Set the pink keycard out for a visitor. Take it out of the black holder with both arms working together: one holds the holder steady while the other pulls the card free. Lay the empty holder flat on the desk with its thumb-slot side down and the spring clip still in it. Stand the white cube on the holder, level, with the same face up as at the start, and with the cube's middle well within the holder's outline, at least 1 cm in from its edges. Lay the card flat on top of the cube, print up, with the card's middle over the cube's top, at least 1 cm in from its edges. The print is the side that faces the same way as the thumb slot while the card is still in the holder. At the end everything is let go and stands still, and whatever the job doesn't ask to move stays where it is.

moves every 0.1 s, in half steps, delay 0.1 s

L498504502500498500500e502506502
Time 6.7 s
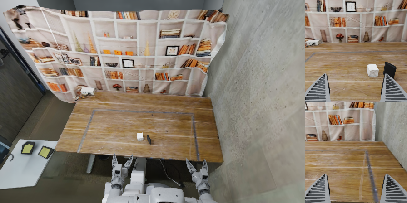C550 R583787354503538592600501496118e554732195 L451786363502536593600503496119e443731200

L493518510500492496500e505524510
L485538521500484492500e511548519
L486558533499478490500e518570533
L494572542499474486500e523588547
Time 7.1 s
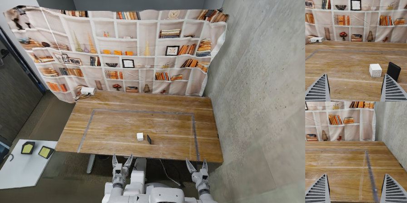C550 R583787354503538592600501496118e554732195 L449792366497536593600499504119e444737203

L511582551497472486500e528600563
L538586560495474486500e533606578
L564580568493478486500e535608594
L586570575493482490500e538602608
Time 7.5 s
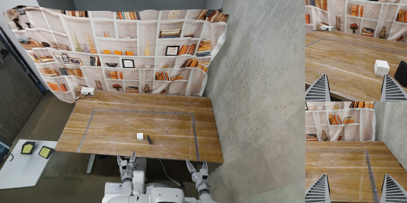C550 R583787354503538592600501496118e554732195 L454809375483541590597490523119e450755215

L607552578494486494500e541594618
L621532577494492500500e541580624
L623508575496496504500e539566626
L616488567499500510500e537552622
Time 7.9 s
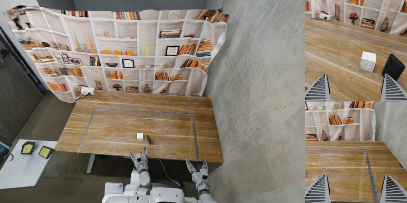C550 R583787354503538592600501496118e554732195 L477820388477547585594488532119e458772237

L606472560501502512500e535538612
L589464549503502514500e532526600
L570460540505502516500e527516585
L550466529505500514500e520510563
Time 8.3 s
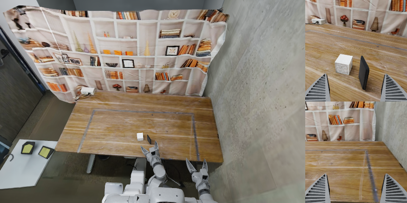C550 R583787354503538592600501496118e554732195 L497815397474545586595496531119e464779257

L527476518504500508500e512504539
L511488511e503502516
L500496504
hold
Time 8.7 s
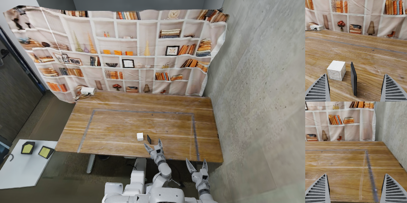C550 R583787354503538592600501496118e554732195 L502812400473542587595499531119e467780264

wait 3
L496504506500500500489
L495512514500500500489
L490524527500500500467e520496499
L490534535500500500473e522496503
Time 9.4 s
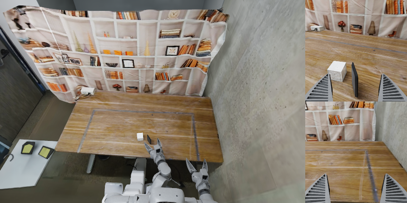C550 R583787354503538592600501496118e554732195 L501813402472541587595500531100e467780265

L492540533498500498461
L492538537500500498476
L494528530502500498477
L497520522500500498491
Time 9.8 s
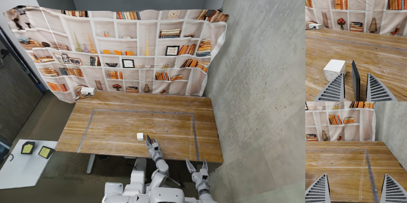C550 R583787354503538592600501496118e554732195 L498821409472541586595501531049e468780268

Re512500497 L499510512500500498460
Re512500497 L502502506500500498460
L504500502500500498477
L502502502500500498492
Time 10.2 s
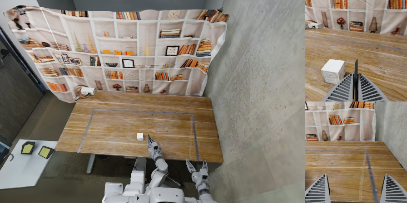C550 R583787354503538592600501497118e555732195 L497822411472541587595500531008e468780269

L502502500500500498492
L502502500500500498492
R488504507500496506495 L502490500
R475510513501494514495 L502478500
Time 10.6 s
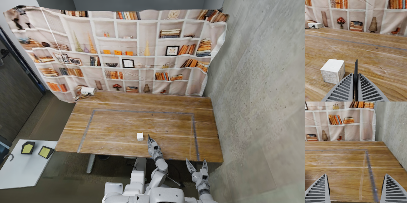C550 R583787354502538592600502497117e556733195 L498822411472541587595500531008e468780269

R453518525499488522482 L506470496500508494492
R442522531500486528485 L510468491499516488492
R459514524501490520494 L501482490500512492492
R459516524501490520487 L503490486499516488492
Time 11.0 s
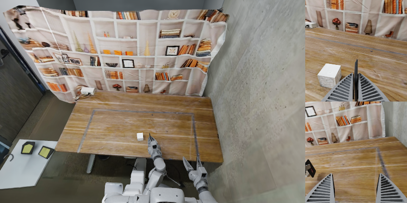C550 R574791358490537592598517504097e557741199 L499816411479542588597494525008e465780266

R444522529500486528487 L511492485499524482492
R457516524499488520494 L503492486499516488492
R457514526499488520487 L505494484499518488492
R444518529500486528487 L513492485499524482492
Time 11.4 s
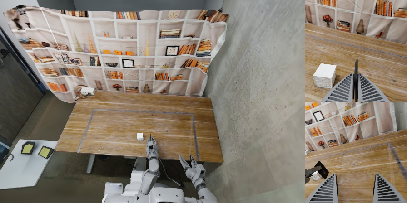C550 R565794363477535591594532511079e559749204 L501814409495544590598484513008e458780261

R459516522501490520493 L505492488499518488492
R459516524501488520486 L509492485499518488492
R444518531500484528486 L513490483499524482492
R459514524499490518493 L507492486499518488492
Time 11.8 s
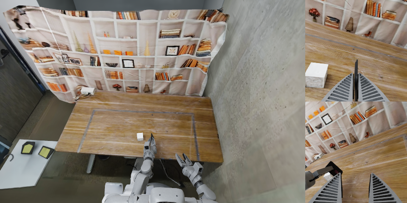C550 R555798367464530588586548519057e560757211 L504812407513543589596472499008e450779257

R459512526501490518487 L509492483499518488492
R442518529502486528487 L515490483499524482492
R455516525499488522494 L507494488499518488492
R455514525499488522487 L511494485499518488492
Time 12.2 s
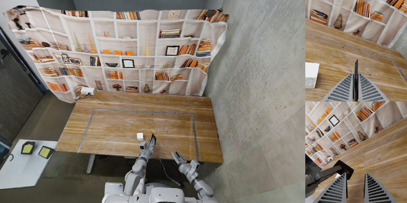C550 R547801372453523585575560526038e562765220 L506809405530541586591462486008e442777254

R442516529502484528487 L515488483499524482492
R455514523501488520493 L509492485499518488492
R455512527501488520487 L511496485499518488492
R442516529500486528486 L515492483499524482492
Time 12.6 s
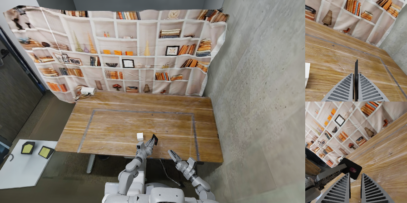C550 R538804377443514581563571531021e563771229 L508806403545536582584453474008e435775254

R455514525499490520493 L505496490497518488492
R463506524501492514492 L508498492497514490492
R459504526501492512491 L511494489499516488492
R462504528501494512500 L505498490499514490492
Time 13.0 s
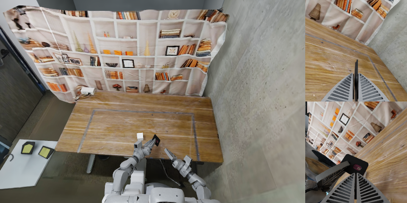C550 R529807381437507577551579535000e563775237 L510804401558531575575444465008e430774256

R469500524501494510500 L504500492500512492492
R479498517500496506500 L506500494500508494492
R481496515 L504500496500506496492
R481498513 L504498498500506496492
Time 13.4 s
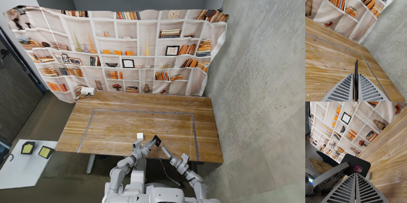C550 R525808385434503575546581536000e562777243 L512803399565528571569440460008e427773258

R483500513 L500498498
R487502511 L500500498500504498492
R486502509 L502500496
R486504509 L502502498498504498492
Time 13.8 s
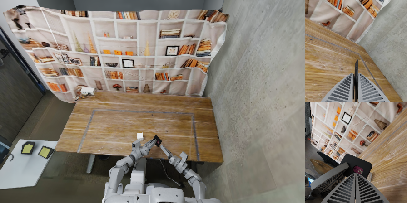C550 R523807387434503575545582536000e561777245 L512803399567526569567439458008e426773259

R486504509 L504500496
R488502509 L502500496500504498492
R492502504
R494502502
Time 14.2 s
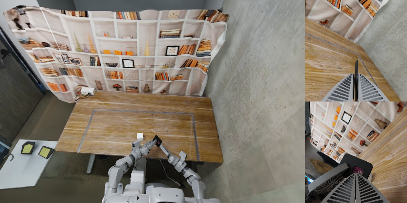C550 R521808389434503575545582536000e561778246 L512803398569526567565438456008e425773260

R496502500
R496502500
R496502500
R496502500
R496500500
hold
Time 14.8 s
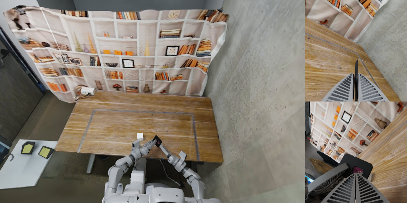C550 R521808389434503575545582536000e561778247 L512803398570525567565438456008e425773260

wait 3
R498498504
R496496508
R495496510
R494498508
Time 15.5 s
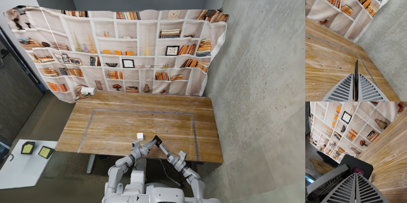C550 R520807390434503575545581537000e560778247 L512803398570525567565438456008e425773260

R496498508
R496500506
R494500508
R494500508
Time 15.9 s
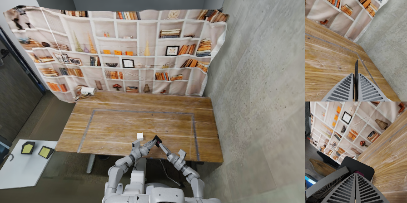C550 R520806392434503575545581537000e560778249 L512803398570525567565438456008e425773260

R494498508
R496498508
R496498508
R496500506
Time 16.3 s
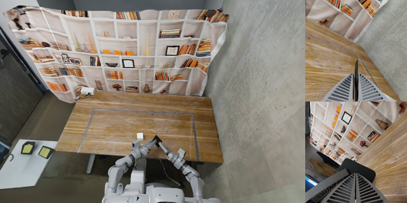C550 R519806394434503575545581537000e560778251 L512803398570525567565438456008e425773260

R494500506
R494498508
R494498508
R494498508
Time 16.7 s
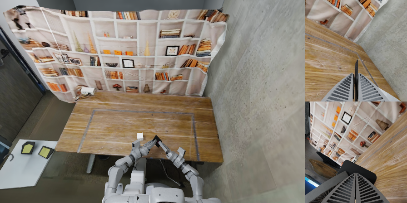C550 R519805396434503575545581537000e560779252 L512803398570525567565438456008e425773260

R494498508
R496498506
R494502504
R494504502
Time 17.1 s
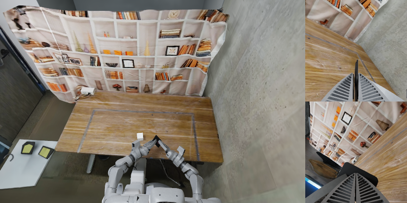C550 R518804397434503575545581537000e559779253 L512803398570525567565438456008e425773260

R494504502
R494504502
R494506502
R500500500
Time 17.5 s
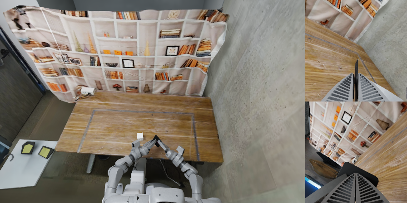C550 R517804398434503575545581537000e559779254 L512803399569526567565438456008e425772260

R500500500 L504500498
L504500498
L504500498
R500504498 L504500498
R502508498 L504500498
R506514496
R510520493
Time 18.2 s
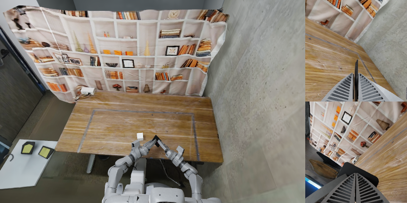C550 R517804398434503575545581537000e559779254 L512803399569526567565438456008e425772260

R514524493
R518528493
R520530493
R518526495
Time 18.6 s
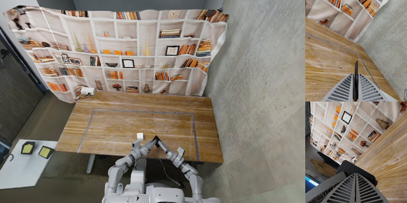C550 R518807397433502574544582537000e560779254 L512803398570526567565438456008e425773260

R514520497
R512516499
R512514499
R518502495
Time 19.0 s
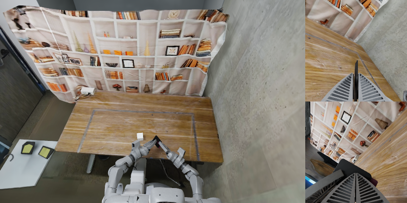C550 R519809396433502574544582537000e561779254 L512803398570526567565438456008e425773260

R523490491
R515490489
R506496492
R504500496
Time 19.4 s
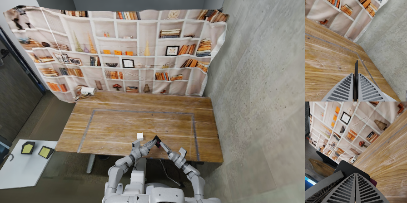C550 R522808395434503575546581537000e561779253 L512803398570525567565438456008e425773260

R504500498
R504500498
hold
hold
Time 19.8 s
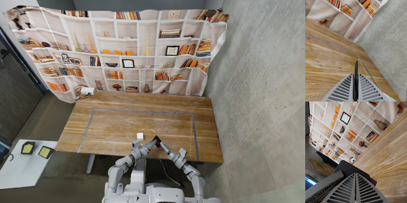C550 R522808395434503575545581537000e562779253 L512803398570525567565438456008e425773260

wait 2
R506500496494496508500 L498500500492498492492
R510500491489494517500 L496500500485496485492
R511502487485492525500 L498506498479496477492
R513502483482492529500 L498508498474496471492
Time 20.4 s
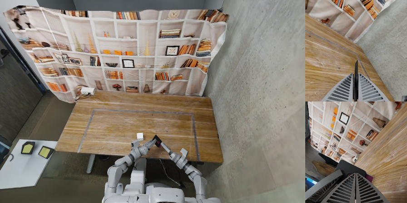C550 R524808393432502573537587533000e563780254 L512802399570524567561430461008e427773260

R517504481478494531500 L496506498474496469492
R515500481478496531500 L498506498474496469492
R513498481478498531500 L498506498472496470492
R513496483478500531500 L500504498472498470492
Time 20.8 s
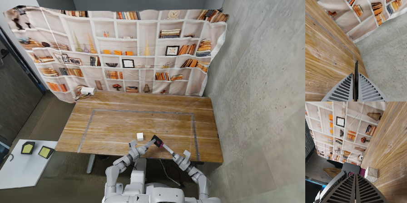C550 R528808389429497571516597520000e565780258 L510802399573521566545414477008e432776261

R505492490478504531520 L502502496474498469492
R498486496478506531520 L502504496474496469492
R494482496478510531516 L500504496474496469492e504502508
R494482498478512531500e461490482 L502502498474498469492e493498510
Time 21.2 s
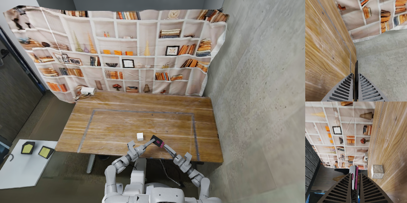C550 R530806387433494574496600504017e560780259 L510801398575516564525403495008e437778263

R484488501487508519500e487494475 L494510500485498485492
R484506503494502504500 L498508500496500496492
R488504509 L502504496
R492500508 L500504496e472490500
